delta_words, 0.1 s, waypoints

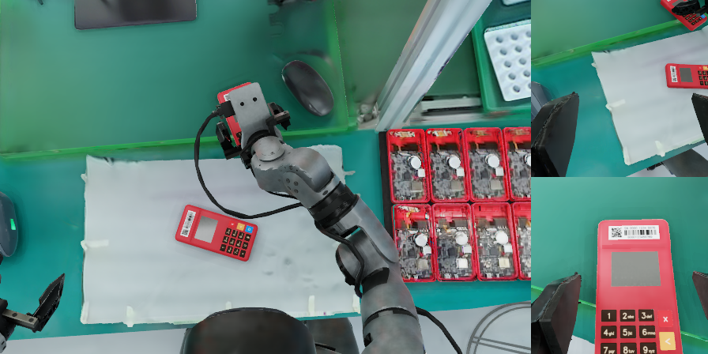R -32 883 307, -27 70 67, 93 0 37, 80. L -293 702 42, 25 61 75, 96 -5 -28, 80. Camera 939, 0 97 23, 100 0 0

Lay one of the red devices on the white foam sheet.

R right 1 down 14 near 1 tipaway 0
